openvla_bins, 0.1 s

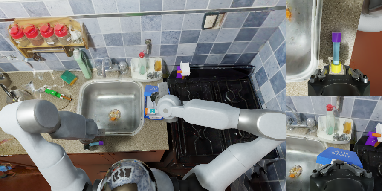R 73 -17 1038, -9 -21 97, 98 -16 6, 0. L -330 291 1117, -24 46 86, 14 89 -44, 38. Camera 1143, -2 -43 -90

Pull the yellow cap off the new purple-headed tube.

128 135 130 128 128 128 0 128 128 128 128 128 128 94
